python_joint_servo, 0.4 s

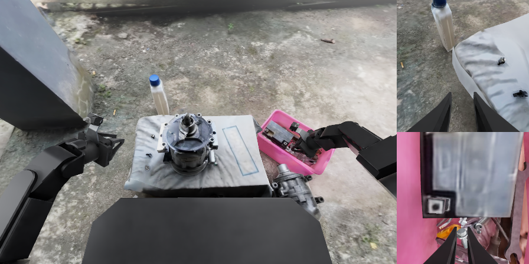R joints -33 33 38 -28 -7 50 15, 531 -394 80, 18 24 -96, 75 -66 -2, 13. L joints -12 -31 2 103 30 -23 -40, 471 275 278, 67 -36 -65, -47 -88 0, 29. Torso joints 322. Base. Camera 217 25 771, 50 -1 -87, 0 -100 1
right.servo_j([-0.568, 0.572, 0.670, -0.480, -0.117, 0.869, 0.256])
right.gripper.move(0.013)
left.servo_j([-0.213, -0.536, 0.033, 1.792, 0.530, -0.400, -0.699])
left.gripper.move(0.029)
torso.move(0.322)
base.move(0.000, 0.000, 0.000)

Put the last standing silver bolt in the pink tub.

right.servo_j([-0.576, 0.567, 0.679, -0.452, -0.113, 0.868, 0.246])
right.gripper.move(0.000)
left.gripper.move(0.030)
base.move(0.000, 0.000, 0.001)
